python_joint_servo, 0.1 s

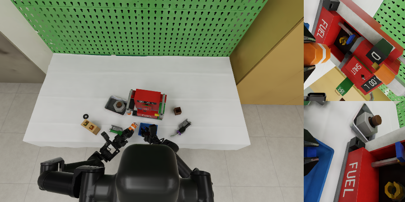R joints 6 -19 42 -113 -40 32 -27, 369 49 62, 67 47 -57, 38 -88 -28, 16. L joints -8 71 -81 -120 79 -44 -3, 325 138 170, 76 -64 -9, -42 -59 69, 38. Camera 70 -6 1249, 42 0 -91, 5 -100 2
right.servo_j([0.111, -0.325, 0.729, -1.971, -0.700, 0.560, -0.471])
right.gripper.move(0.016)
left.servo_j([-0.143, 1.236, -1.409, -2.102, 1.374, -0.761, -0.060])
left.gripper.move(0.038)

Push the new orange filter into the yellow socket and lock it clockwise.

right.servo_j([0.110, -0.324, 0.733, -1.957, -0.694, 0.547, -0.460])
right.gripper.move(0.000)
left.gripper.move(0.000)
